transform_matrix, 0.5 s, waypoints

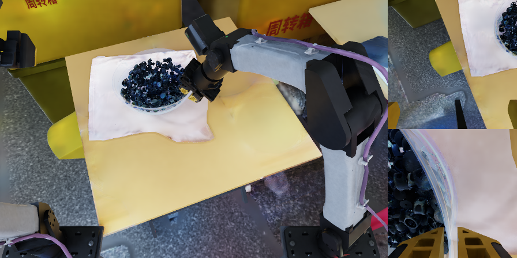R 372 8 83, 20 40 -89, -46 -76 -45, 7. L 272 354 310, 46 -2 -89, -1 -100 2, 93. Camera -125 4 716, 52 -1 -86, 0 -100 1
right matrix: 0.861 -0.465 0.205 0.372 -0.507 -0.762 0.403 0.008 -0.032 -0.451 -0.892 0.083; gripper: 0.007
left matrix: 0.890 -0.011 0.456 0.272 -0.003 -1.000 -0.019 0.354 0.456 0.015 -0.890 0.310; gripper: 0.093

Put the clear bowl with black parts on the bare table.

right matrix: 0.863 -0.435 0.255 0.377 -0.504 -0.736 0.451 0.016 -0.009 -0.518 -0.855 0.112; gripper: 0.000
